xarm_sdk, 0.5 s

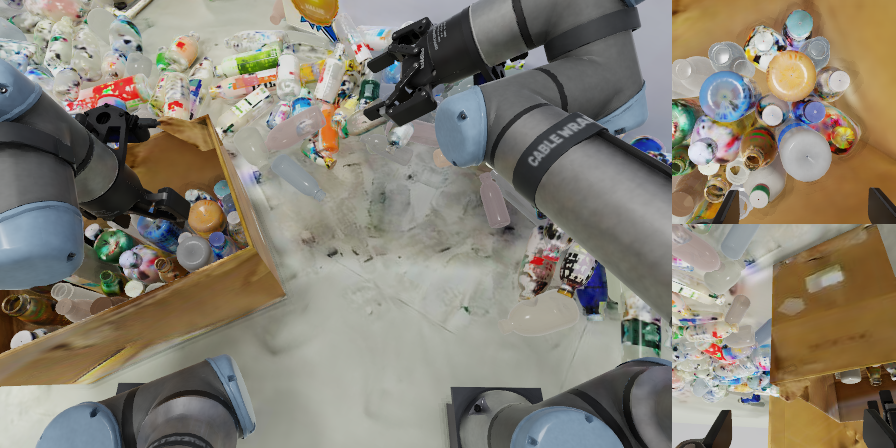R 486 -59 506, 6 76 -64, -100 9 1, 87. L 319 276 395, 3 -4 -100, -2 -100 4, 87. Camera 87 -17 961, 38 1 -93, 1 -100 0
right.set_servo_cartesian([486.1, -59.2, 506.1, 179.5, 50.1, -95.3])
right.set_gripper_position(844)
left.set_servo_cartesian([318.6, 275.7, 394.8, 177.8, -1.9, -1.0])
left.set_gripper_position(843)

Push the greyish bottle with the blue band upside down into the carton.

right.set_servo_cartesian([486.2, -59.3, 506.3, 179.5, 50.0, -95.4])
right.set_gripper_position(850)
left.set_servo_cartesian([297.2, 330.4, 503.7, 177.7, -2.0, -1.0])
left.set_gripper_position(850)
